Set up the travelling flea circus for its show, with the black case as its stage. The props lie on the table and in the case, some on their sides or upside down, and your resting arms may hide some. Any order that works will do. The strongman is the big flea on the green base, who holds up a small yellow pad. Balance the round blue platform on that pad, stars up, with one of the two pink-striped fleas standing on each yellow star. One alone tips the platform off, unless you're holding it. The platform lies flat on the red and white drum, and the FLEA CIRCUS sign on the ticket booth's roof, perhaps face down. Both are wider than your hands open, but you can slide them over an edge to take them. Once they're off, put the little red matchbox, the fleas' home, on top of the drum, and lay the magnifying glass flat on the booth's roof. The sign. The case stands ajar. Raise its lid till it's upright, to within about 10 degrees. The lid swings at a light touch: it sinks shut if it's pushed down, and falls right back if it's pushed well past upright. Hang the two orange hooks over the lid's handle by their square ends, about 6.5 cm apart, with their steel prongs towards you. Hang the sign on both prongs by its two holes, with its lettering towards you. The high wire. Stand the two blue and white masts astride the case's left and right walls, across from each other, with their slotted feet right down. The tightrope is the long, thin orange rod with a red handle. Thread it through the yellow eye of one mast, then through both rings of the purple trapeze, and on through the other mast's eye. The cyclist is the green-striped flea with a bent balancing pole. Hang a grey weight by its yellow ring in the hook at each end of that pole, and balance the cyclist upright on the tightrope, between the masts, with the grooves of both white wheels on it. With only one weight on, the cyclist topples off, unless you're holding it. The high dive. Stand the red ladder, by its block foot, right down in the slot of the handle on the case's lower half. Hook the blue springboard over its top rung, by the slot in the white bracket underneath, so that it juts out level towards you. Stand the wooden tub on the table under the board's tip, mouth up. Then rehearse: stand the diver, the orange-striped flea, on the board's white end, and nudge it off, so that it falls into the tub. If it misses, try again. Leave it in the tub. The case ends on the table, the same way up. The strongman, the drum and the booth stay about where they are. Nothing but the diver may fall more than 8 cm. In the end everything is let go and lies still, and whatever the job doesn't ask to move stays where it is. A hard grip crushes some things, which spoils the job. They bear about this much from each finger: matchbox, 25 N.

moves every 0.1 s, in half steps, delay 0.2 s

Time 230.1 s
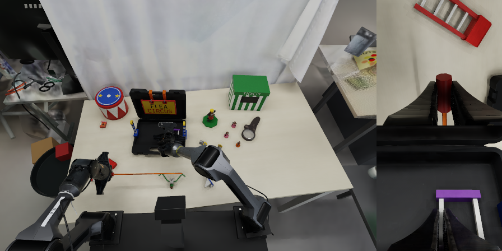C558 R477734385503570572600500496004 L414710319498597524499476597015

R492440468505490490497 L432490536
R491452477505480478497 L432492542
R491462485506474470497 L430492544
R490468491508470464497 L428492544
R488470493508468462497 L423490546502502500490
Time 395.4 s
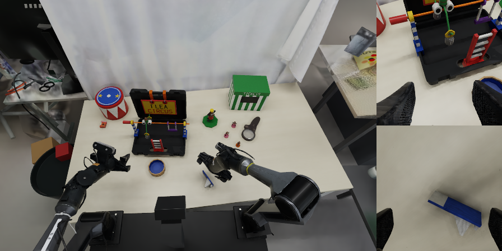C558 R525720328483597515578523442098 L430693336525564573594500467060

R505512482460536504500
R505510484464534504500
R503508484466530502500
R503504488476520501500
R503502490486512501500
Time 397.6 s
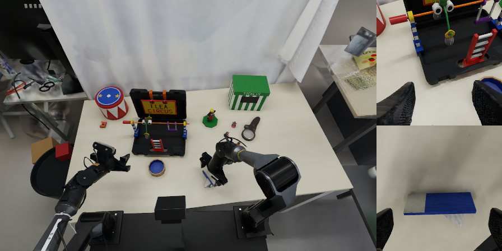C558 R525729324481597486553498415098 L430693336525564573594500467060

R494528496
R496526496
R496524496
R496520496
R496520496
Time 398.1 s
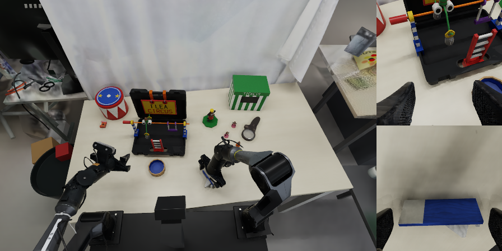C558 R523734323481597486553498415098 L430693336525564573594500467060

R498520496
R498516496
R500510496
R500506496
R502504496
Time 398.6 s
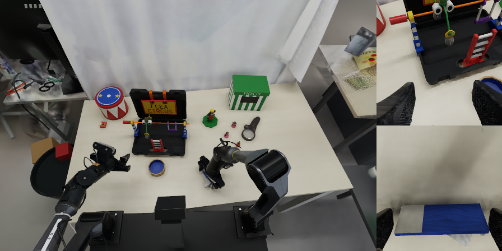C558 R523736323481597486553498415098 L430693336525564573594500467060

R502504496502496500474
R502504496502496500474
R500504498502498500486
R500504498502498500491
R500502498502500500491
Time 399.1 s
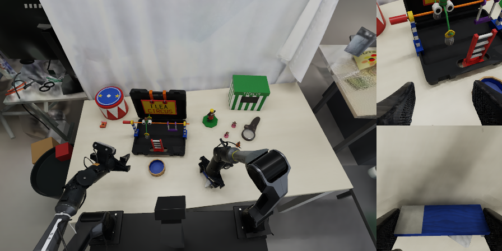C558 R523737323481597486553499415083 L430693336525564573594500467060

R500502498502500500491
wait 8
R500494498
R500484498
R500462498502498500490
R500440502
R496436504510490501490
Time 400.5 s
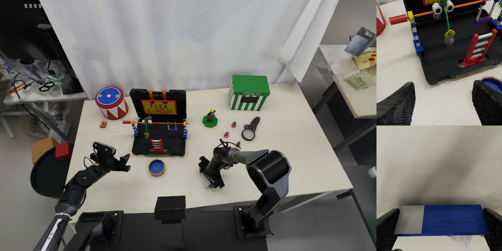C558 R523736323480597488554500416083 L430693336525564573594500467060

R490438507520482501490
R483446511530474504490
R481452513534470506490
R479456515538468506490
R477458517540468506490
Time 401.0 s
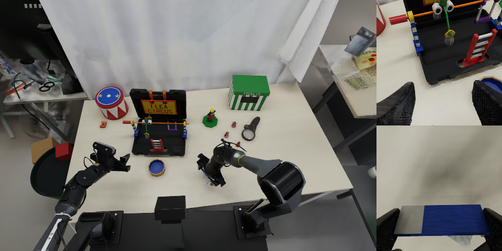C558 R520725323479598496562510422083 L430693336525564573594500467060

R477458517542466506490
R475458519542466508490
R473458519542464508490
R471456518542464508490
R471456520542464506490
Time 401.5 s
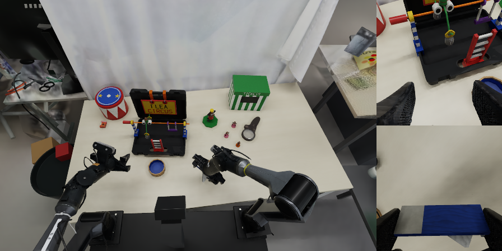C558 R516718325473595515576530443083 L430693336525564573594500467060

R469454520544464506490
R467454520544464508490
R465452520544464508490
R463452520544464508490
R463452520544464506490
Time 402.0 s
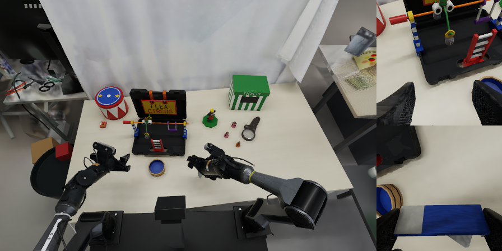C558 R510711328463588531585545473083 L430693336525564573594500467060

R461452520544464506490
R459452518544464506490
R457452518544464506490
R455452520544464506490
R455452520546462506490
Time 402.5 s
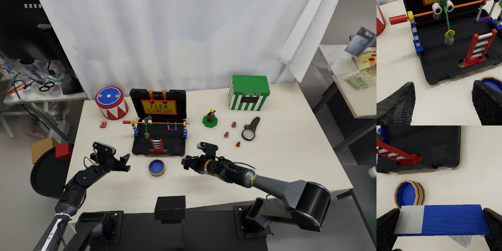C558 R503704331452576543586551506083 L430693336525564573594500467060

R453456520546462504490
R451462519544462502490
R449466519542462502490
R447466519542462502490
R445464521542462504490
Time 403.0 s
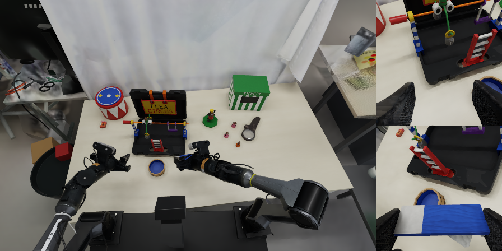C558 R494698334438563547578547541083 L430693336525564573594500467060

R443464523542460504490
R441464525540460504490
R441470523540458504490
R441474523538458504490
R443478521536458506490
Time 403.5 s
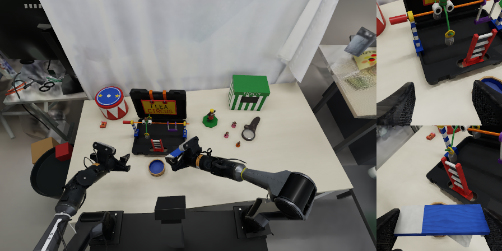C558 R484695337426552543563533570083 L430693336525564573594500467060

R443480521534458506490
R447484517530460506490
R451488517528462505490
R455492516526464505490
R457494516524464507490
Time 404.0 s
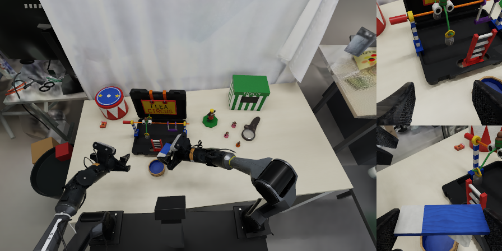C558 R473695341415543529540519590083 L430693336525564573594500467060

R461494514522466507490
R465494514520468507490
R469496512518472507490
R471498512518472507490
R475498513516476507490
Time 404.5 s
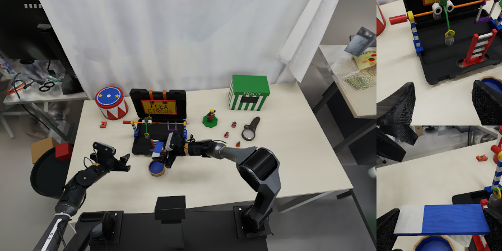C558 R465698343409539514518508598083 L430693336525564573594500467060

R479498515514480507490
R487500519510486505490
R493502524508492504490
R497496520506496504490
R499494518506498504490
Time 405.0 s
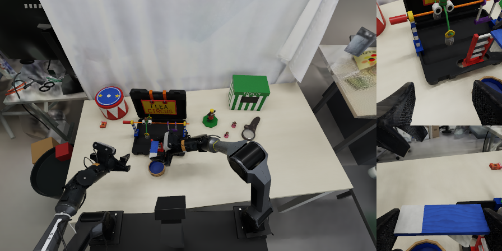C558 R460701345407536504505503600083 L430693336525564573594500467060

R499494518506498504490
R499494520506498504490
R499494520506498504490
R499494520504498504490
R499494520
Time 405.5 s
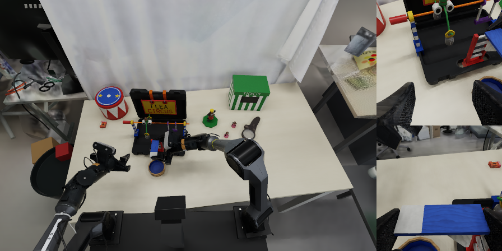C558 R460704348407536503504502600083 L430693336525564573594500467060

R499490516
R499486512
R500488508
R500486508
R500486508
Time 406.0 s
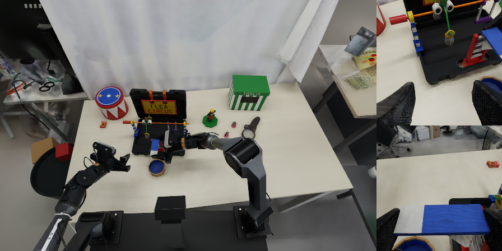C558 R460705349407536503504502600083 L430693336525564573594500467060

R500488506
R500492504
R500494502
hold
hold
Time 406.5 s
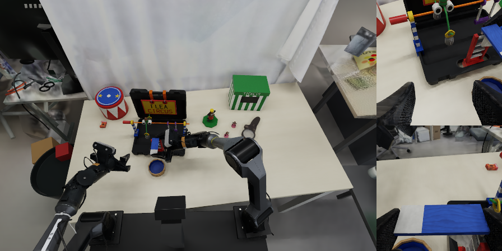C558 R460704350406535503503501600083 L430693336525564573594500467060

hold
R500502502500502498490
R500502504
R500504508
R499508510500504498490
R499510512
R499514512
R501514512
R501514510
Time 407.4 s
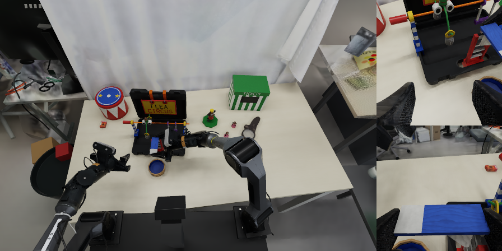C558 R460704351406534503503500600083 L430693336525564573594500467060

R502514508
R502512506
R502510506
R502508506
R502508506
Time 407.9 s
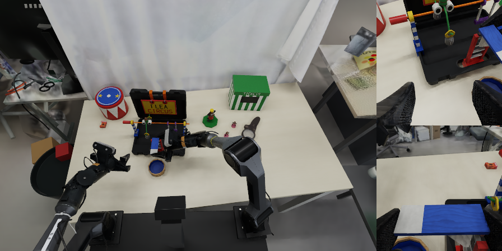C558 R460705351406535503503500600083 L430693336525564573594500467060

R502506506
R500506506
R502506504
R502506504
R502504502
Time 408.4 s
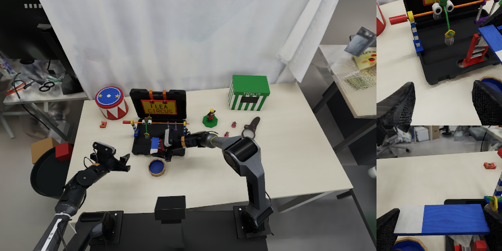C558 R460705352406535503504500600083 L430693336525564573594500467060

R502504502
hold
hold
hold
hold
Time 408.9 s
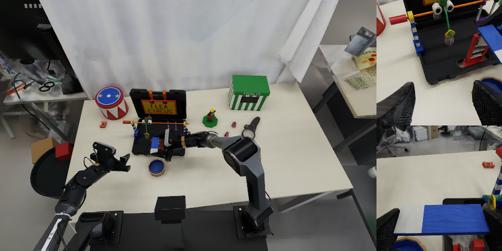C558 R460706352406535504505500600083 L430693336525564573594500467060

R500502498
R500504498498500498490
R500504498
R500506496496498498490
R500506496
R500504498
R498502500
hold
R498500500
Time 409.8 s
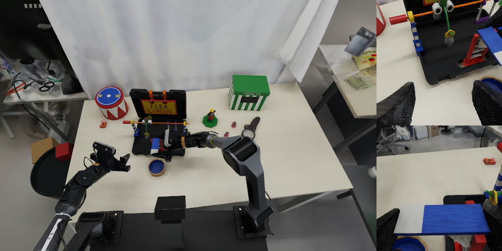C558 R460707352407536504505502600083 L430693336525564573594500467060

R498500500
R498502500
R498502500
R498502500
R498502500
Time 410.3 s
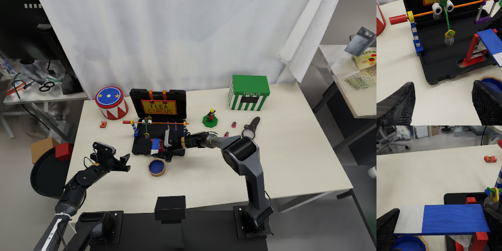C558 R460708352407537503505503600083 L430693336525564573594500467060

hold
R498502500
hold
hold
hold
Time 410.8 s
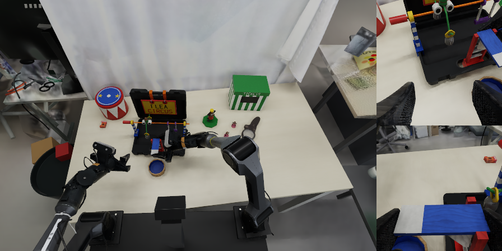C558 R460709352407537504504502600083 L430693336525564573594500467060

hold
hold
hold
R500502500500500498514
R500502500500500498505
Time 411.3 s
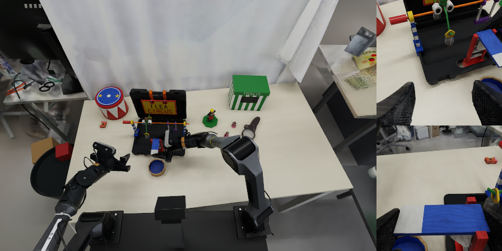C558 R460709352407536503504502600083 L430693336525564573594500467060

hold
hold
R500496500
R500496500
R500494500
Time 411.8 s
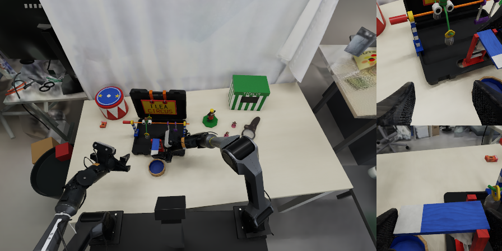C558 R460710352407537503504502600088 L430693336525564573594500467060

R500494500502500500511
R500494500502500502511
R498494500502500502506
R498494498
R498496500
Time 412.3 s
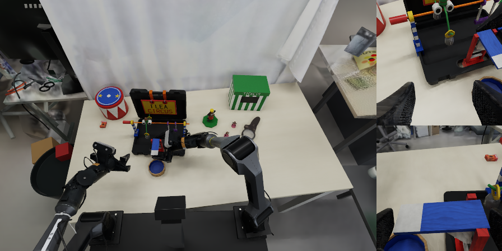C558 R460710352407537503504502600097 L430693336525564573594500467060

R500496500
R502498500
R504496498
R518492497
R532490498
R530494498
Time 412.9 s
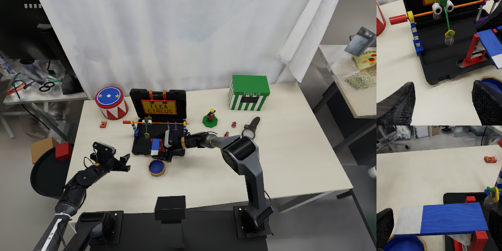C558 R460709352407537504504501600097 L430693336525564573594500467060

R528494494
R525496491
R525496489
R525496491
R523496491
